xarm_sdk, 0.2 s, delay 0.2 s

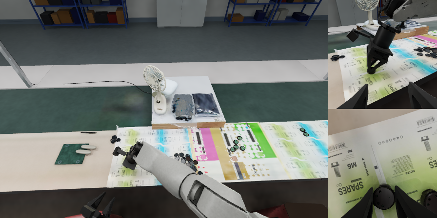R 568 268 23, 9 46 -88, 97 -26 -3, 28. L 368 304 125, 90 -44 -8, -44 -90 -1, 49. Base. Camera 158 62 900, 69 0 -72, 0 -100 0
right.set_servo_cartesian([567.8, 267.9, 23.3, -177.9, -27.7, 74.1])
right.set_gripper_position(260)
left.set_servo_cartesian([368.2, 303.8, 124.9, -173.3, -85.6, -32.7])
left.set_gripper_position(466)
base.move(0.0, 0.0, 0.0)

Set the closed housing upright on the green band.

right.set_servo_cartesian([568.2, 268.9, 23.2, -177.3, -28.3, 73.0])
right.set_gripper_position(199)
left.set_servo_cartesian([359.3, 312.6, 127.2, -183.3, -85.4, -21.9])
left.set_gripper_position(474)
base.move(-0.2, -0.1, 0.0)
